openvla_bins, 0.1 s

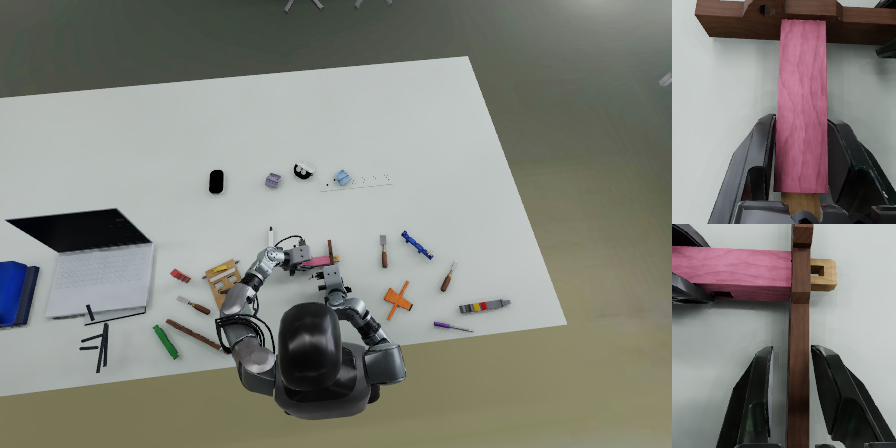R -9 177 1078, -9 -36 93, 99 -16 3, 24. L -86 132 1104, 69 18 70, 13 92 -38, 28. Camera 1083, 0 -38 -93

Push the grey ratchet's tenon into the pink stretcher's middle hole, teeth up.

137 127 121 129 133 126 142 128 128 128 128 128 128 0
